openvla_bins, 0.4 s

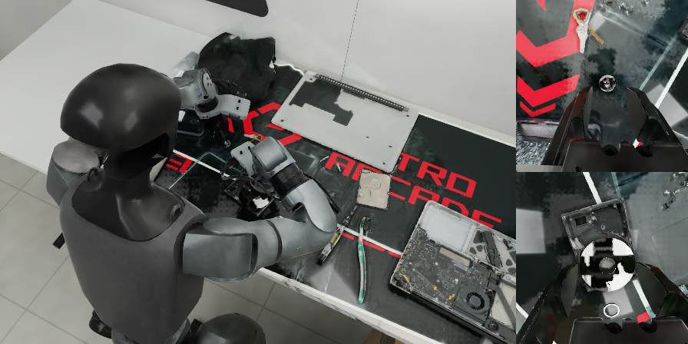R -2 48 986, -16 36 92, 83 -46 33, 64. L -82 -87 1070, 28 59 76, -19 81 -56, 36. Camera 864, 0 -57 -82

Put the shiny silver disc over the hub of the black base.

128 128 129 128 128 128 193 128 128 128 128 128 128 109
